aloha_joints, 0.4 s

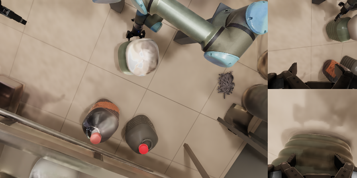R joints 167 19 88 -182 -58 222, -206 61 113, -57 -11 -81, 46 -86 -20, 87. L joints 206 -59 114 -129 -71 -65, -402 621 637, -18 -41 -89, 1 -91 42, 87. Camera -314 85 1531, -18 -14 -97, 43 -90 5
[3.591, -1.022, 1.995, -2.243, -1.231, -1.127, 0.99, 2.921, 0.339, 1.539, -3.181, -1.009, 3.878, 1.00]

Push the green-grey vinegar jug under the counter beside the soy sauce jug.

[3.591, -1.022, 1.995, -2.243, -1.231, -1.127, 0.99, 2.934, 0.338, 1.534, -3.162, -0.992, 3.879, 1.00]
